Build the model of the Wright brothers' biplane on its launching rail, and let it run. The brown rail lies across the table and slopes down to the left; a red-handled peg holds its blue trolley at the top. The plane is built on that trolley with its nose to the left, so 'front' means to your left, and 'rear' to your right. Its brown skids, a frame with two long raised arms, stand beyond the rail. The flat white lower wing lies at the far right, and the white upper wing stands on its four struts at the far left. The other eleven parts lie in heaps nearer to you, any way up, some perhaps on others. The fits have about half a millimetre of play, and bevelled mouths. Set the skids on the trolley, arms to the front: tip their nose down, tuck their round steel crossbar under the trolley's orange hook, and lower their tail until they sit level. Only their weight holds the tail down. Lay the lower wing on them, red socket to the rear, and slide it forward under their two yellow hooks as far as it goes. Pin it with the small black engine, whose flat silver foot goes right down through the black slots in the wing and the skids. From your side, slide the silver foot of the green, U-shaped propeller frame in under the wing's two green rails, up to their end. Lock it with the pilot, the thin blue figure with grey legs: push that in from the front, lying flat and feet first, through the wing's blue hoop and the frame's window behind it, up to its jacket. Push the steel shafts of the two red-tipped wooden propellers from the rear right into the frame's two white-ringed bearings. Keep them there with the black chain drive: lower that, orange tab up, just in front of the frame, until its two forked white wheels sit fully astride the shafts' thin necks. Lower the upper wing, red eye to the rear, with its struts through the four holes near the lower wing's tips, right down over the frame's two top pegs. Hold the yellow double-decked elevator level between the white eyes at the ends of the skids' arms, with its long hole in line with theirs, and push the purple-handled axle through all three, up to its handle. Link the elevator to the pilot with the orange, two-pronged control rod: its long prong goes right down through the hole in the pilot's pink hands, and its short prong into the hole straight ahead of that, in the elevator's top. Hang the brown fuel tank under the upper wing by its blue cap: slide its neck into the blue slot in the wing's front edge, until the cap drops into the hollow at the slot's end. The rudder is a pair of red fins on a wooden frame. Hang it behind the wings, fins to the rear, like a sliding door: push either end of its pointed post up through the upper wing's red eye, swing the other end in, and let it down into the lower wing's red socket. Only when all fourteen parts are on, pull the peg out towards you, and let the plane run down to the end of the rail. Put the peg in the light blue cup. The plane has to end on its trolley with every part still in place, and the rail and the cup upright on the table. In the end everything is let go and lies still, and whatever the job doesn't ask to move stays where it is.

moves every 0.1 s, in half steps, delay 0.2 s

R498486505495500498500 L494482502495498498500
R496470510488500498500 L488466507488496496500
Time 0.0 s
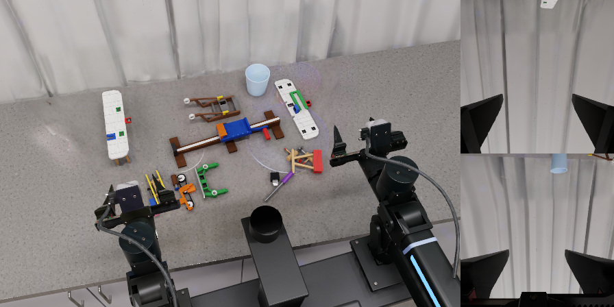C559 R569713394476507597403500476085 L448716360475513596403503474086

R484454524478498498500 L462480498470484491500
R473452535468496500500 L440512486453474485500
R457462548459496500483 L422544452443460476500
R446468557456494499483 L416552426444452473500
R431480569458496498477 L419546403454446471500
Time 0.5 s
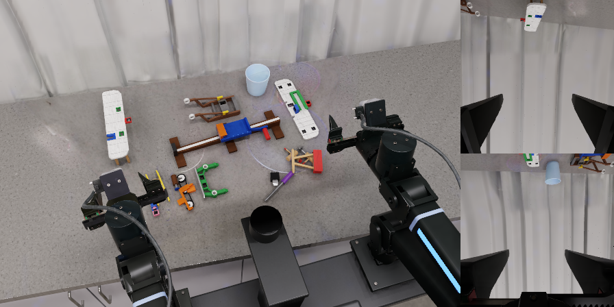C559 R565708399473527593404497473081 L439717359464539585408502460086

R422488579460498497485 L423536391463442472500
R415504587463500494482 L425520386474438478500
R411514593467500494488 L427510385482436483500
R410532591473500492488 L423498387493436494500
R408544587475500493493 L418490389499436503500
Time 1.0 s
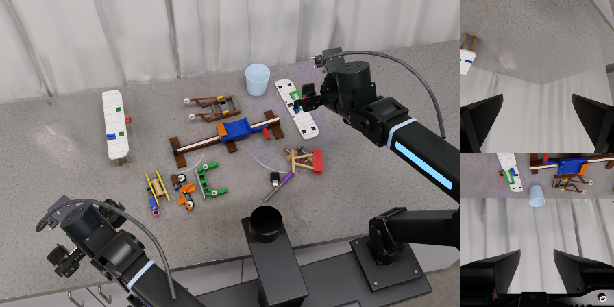C559 R546707417471558576405492470047 L419727334444571543440501420086

R410554582480502493500 L422484400501444513500
R413564579482502492500 L424478410502452521500
R419578572485502491500 L436480423502462521500
R422586569485502491500 L447484433502470521500
R426596563488502492500 L468486465500484515500
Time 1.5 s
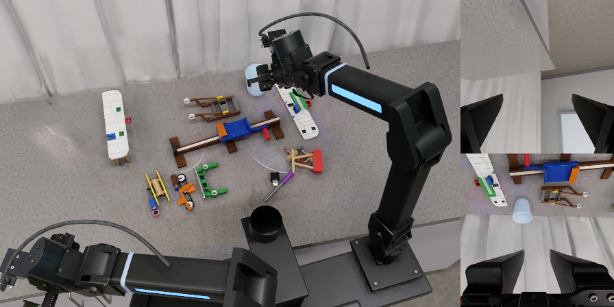C559 R524722436475574562405493470038 L402727308429570510485499401086

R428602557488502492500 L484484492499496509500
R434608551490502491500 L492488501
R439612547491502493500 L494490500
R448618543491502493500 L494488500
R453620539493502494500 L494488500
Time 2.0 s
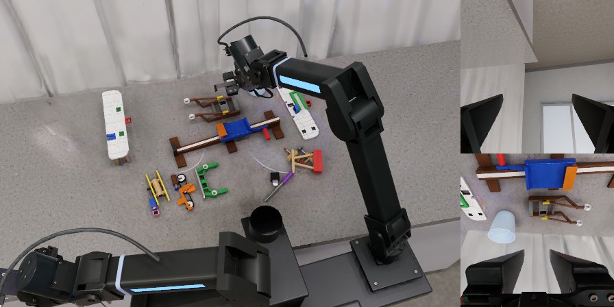C559 R506747449480582553405496470038 L398727302425566503496499400086

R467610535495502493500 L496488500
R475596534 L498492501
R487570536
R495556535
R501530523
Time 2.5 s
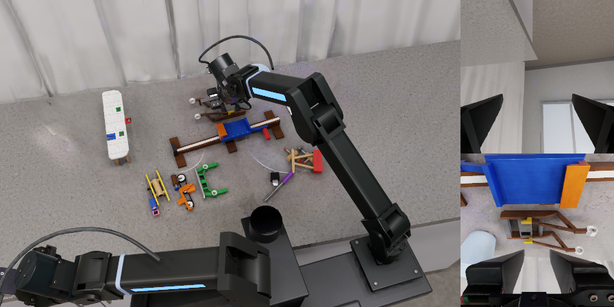C559 R496772457483586549405499470038 L397726302424565502496499400086

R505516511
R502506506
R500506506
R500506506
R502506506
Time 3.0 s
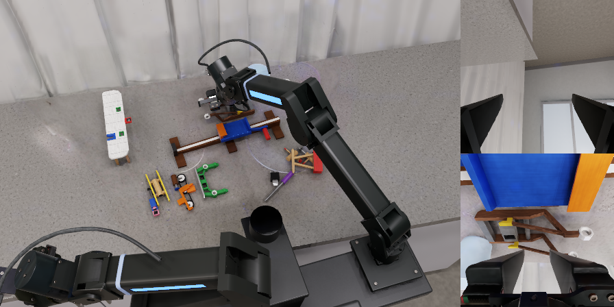C559 R496777460484586549404499471038 L397726302424565502496498400086

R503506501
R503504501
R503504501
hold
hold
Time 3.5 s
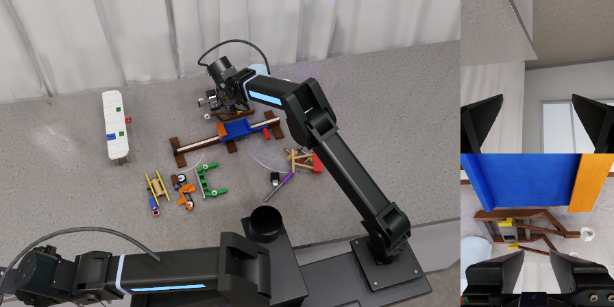C559 R496778460484586549404499471038 L397726302424565502496498400086

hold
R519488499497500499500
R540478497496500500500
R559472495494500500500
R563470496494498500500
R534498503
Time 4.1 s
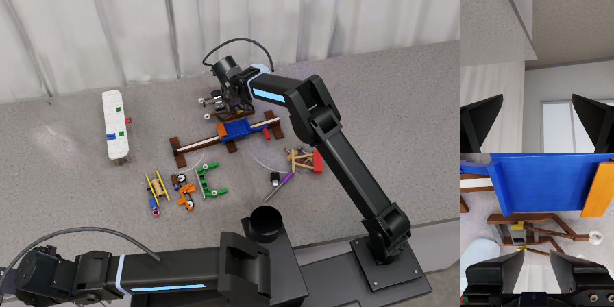C559 R501777459486587547404500472038 L397726302424565502496498400086

R503522514
R490522506
R492510497
R492496497
R493496499
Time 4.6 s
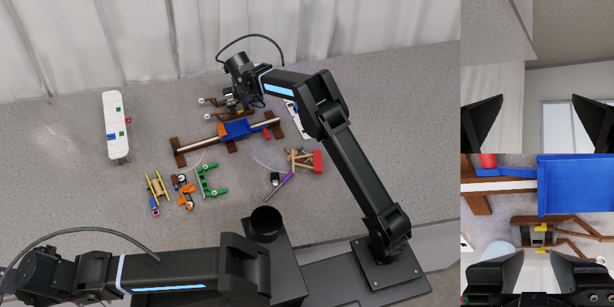C559 R508778461486588545404500472038 L397726302424565502496498400086

R493496499
R493496499
R495498498
R497498499
hold
hold
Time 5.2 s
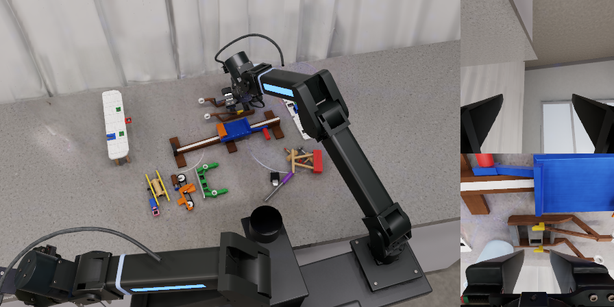C559 R507778461485588545404499471038 L397726302424565502496498400086

hold
R498508505
R497520510
R497532510
R500538511
R500532511
R502528510
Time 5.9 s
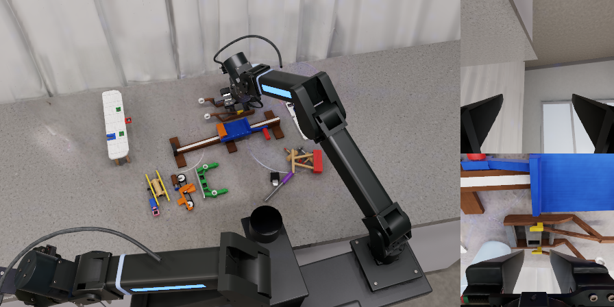C559 R506780463485588545404499471038 L397726302424565502496498400086

R502518504
R503512501
R504506498
R504506498
R504508498500500500463
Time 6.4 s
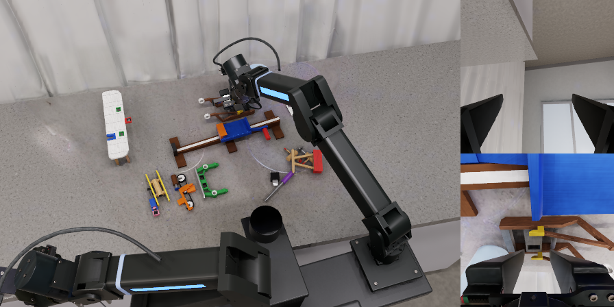C559 R505783465485588545404499471038 L397726302424565502496498400086

R504508498500500500463
R502504499500500500478
hold
hold
hold
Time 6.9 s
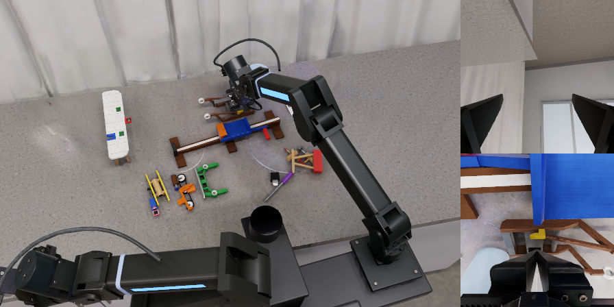C559 R506784464485588545404499471000 L397726302424565502496498400086

hold
R500488500
R500474500
R502456499
R500442500
R502462499
R501486497
hold
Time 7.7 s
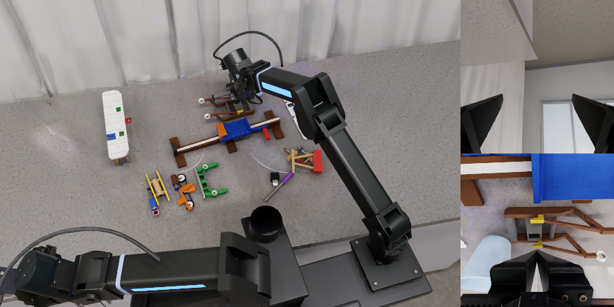C559 R506777465485588546404499471000 L397726302424565502496498400086

hold
hold
hold
hold
hold
hold
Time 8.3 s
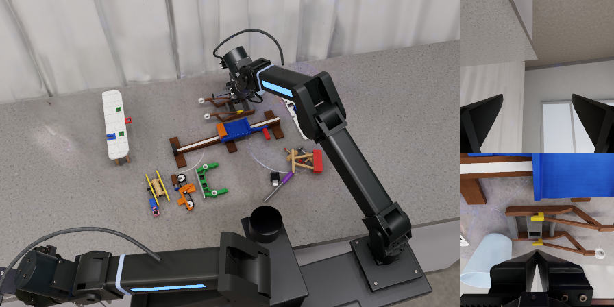C559 R506776464485588545404499471000 L397726302424565502496498400086

R504502488492500497533
R506508474485498495533
R508512467481498495529
R509516464480500493511
R506512478488500496500
R504510488495500498500
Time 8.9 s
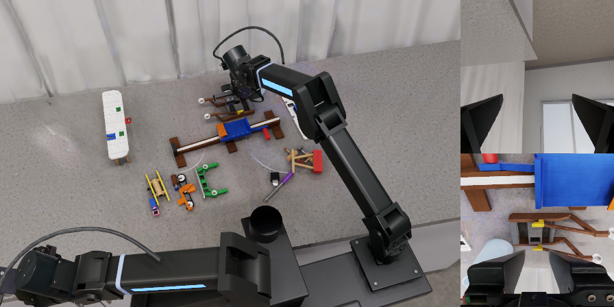C559 R507776461487592538405499470037 L397726302424565502496498400086

R500508494
R500508496
R499506498
R499504498
hold
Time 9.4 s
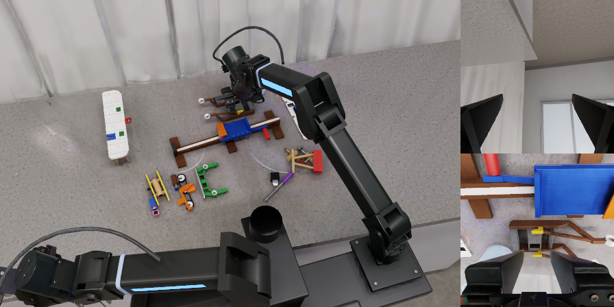C559 R508777459488593535405499470039 L397726302424565502496498400086

R501512502
R502520506497502499500
R502528506
R505532502
R504530505
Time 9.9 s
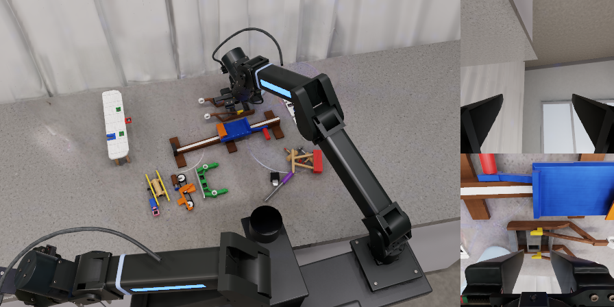C559 R507780459488593534405499470039 L397726302424565502496498400086

R502528510
R501524513
R500522511
R500512504
R502506499
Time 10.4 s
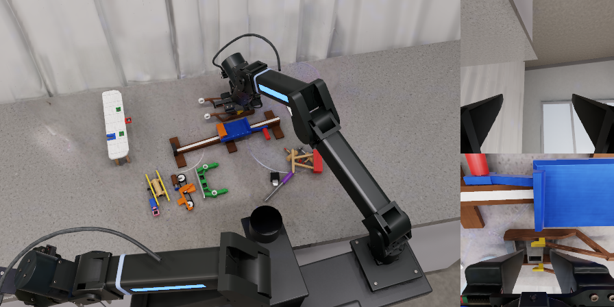C559 R507786461489593534404499471039 L397726302424565502496498400086

hold
hold
R502502499497500499461
R502502499497500499461
R502502499497500499476
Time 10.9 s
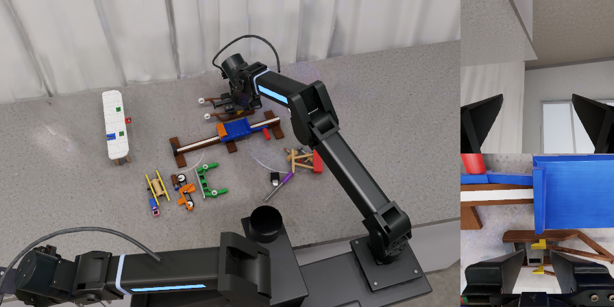C559 R507787461489593534404500471032 L397726302424565502496498400086

R502502499497500499476
R502502499500500500476
R502488499
R502474499
R502456499
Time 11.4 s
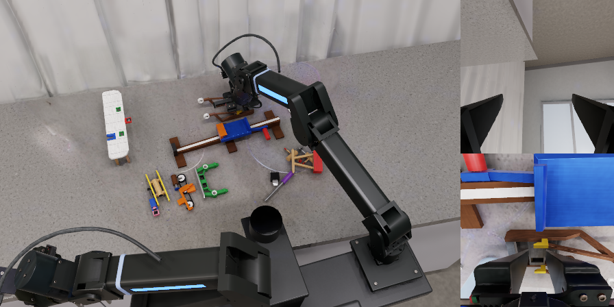C559 R507787461489593534404500471025 L397726302424565502496498400086

R499438503
R496446510
R495464513
R496482510
R495484509
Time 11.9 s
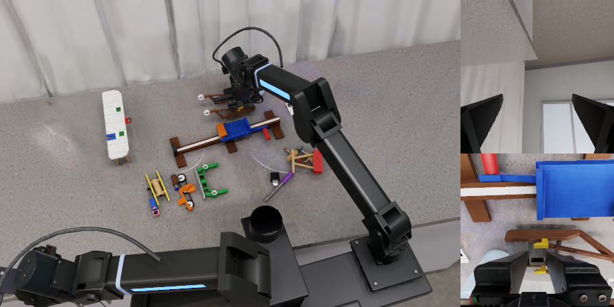C559 R508781460490594532404500470025 L397726302424565502496498400086

R496486510
R496488510
R495488509
R497490508
R500494504
